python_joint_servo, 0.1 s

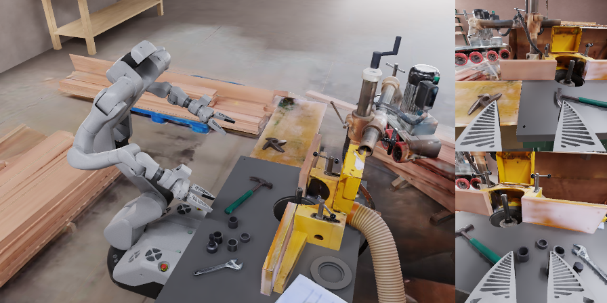R joints -89 -16 27 -151 18 -58 21, 443 -286 147, 81 20 -55, 25 -97 2, 66. L joints 129 -3 -8 -162 -5 17 -7, 331 250 198, 92 -2 -39, -2 -100 1, 119. Camera 955 -1459 1288, -29 77 -56, 94 35 0
right.servo_j([-1.552, -0.285, 0.464, -2.643, 0.313, -1.008, 0.367])
right.gripper.move(0.066)
left.servo_j([2.243, -0.044, -0.137, -2.833, -0.089, 0.295, -0.117])
left.gripper.move(0.119)

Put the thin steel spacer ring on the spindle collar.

right.servo_j([-1.292, -0.526, 0.408, -2.382, 0.339, -1.081, 0.490])
right.gripper.move(0.067)
